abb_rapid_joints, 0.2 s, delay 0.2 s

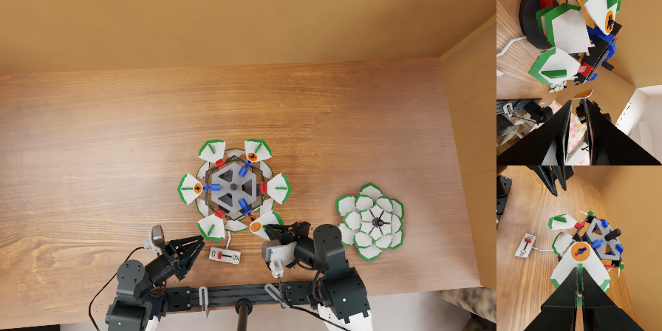R joints 15 53 54 -47 -35 -67, 214 -91 254, 41 70 -58, 86 -11 49, 5. L joints -13 31 30 -26 43 -101, 190 91 235, 51 -79 -33, 57 2 82, 19. Camera 271 -28 1115, 12 -2 -99, -4 -100 1
T_ROB_R: MoveAbsJ [15.5,53.1,54.3,-47.5,-35.1,-66.6], vmax, fine, tool0;
T_ROB_R: g_MoveTo 5.2;
T_ROB_L: MoveAbsJ [-12.5,31.5,30.5,-25.7,43.2,-101.0], vmax, fine, tool0;
T_ROB_L: g_MoveTo 19.0;

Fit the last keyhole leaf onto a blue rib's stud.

T_ROB_R: MoveAbsJ [15.9,53.9,52.6,-47.8,-34.4,-66.7], vmax, fine, tool0;
T_ROB_R: g_MoveTo 0.0;
T_ROB_L: MoveAbsJ [-12.5,32.2,30.3,-25.6,43.7,-100.8], vmax, fine, tool0;
T_ROB_L: g_MoveTo 19.3;
